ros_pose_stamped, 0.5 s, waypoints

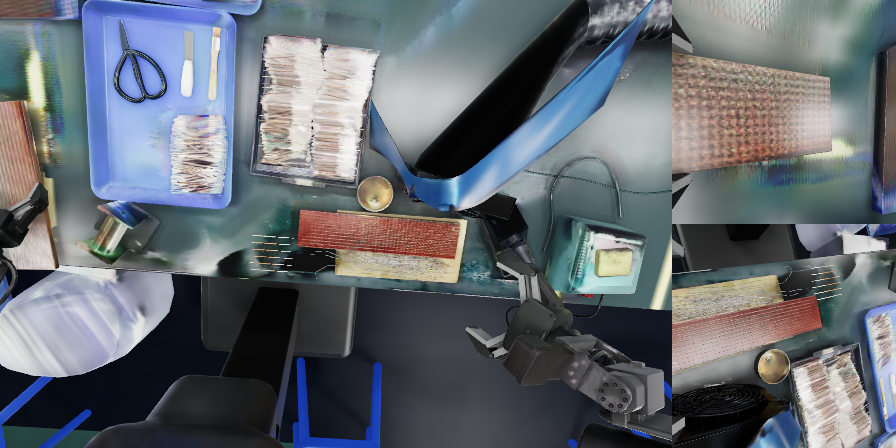R 210 -395 233, 15 52 -84, 96 -26 0, 104. L 280 436 37, 62 5 -78, 10 -99 1, 84. Camera 447 -154 797, -25 -2 -97, 7 -100 1
right_pose: {position: {x: 0.2099, y: -0.3945, z: 0.2328}, orientation: {x: -0.762, y: -0.582, z: -0.227, w: 0.171}}
right_gripper: {position: 0.1037}
left_pose: {position: {x: 0.2800, y: 0.4356, z: 0.0373}, orientation: {x: -0.942, y: -0.051, z: -0.331, w: 0.011}}
left_gripper: {position: 0.0844}

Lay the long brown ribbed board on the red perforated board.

right_pose: {position: {x: 0.2097, y: -0.3946, z: 0.2328}, orientation: {x: -0.762, y: -0.582, z: -0.227, w: 0.171}}
right_gripper: {position: 0.1044}
left_pose: {position: {x: 0.2956, y: 0.3922, z: 0.1454}, orientation: {x: -0.940, y: 0.034, z: -0.340, w: -0.011}}
left_gripper: {position: 0.0696}
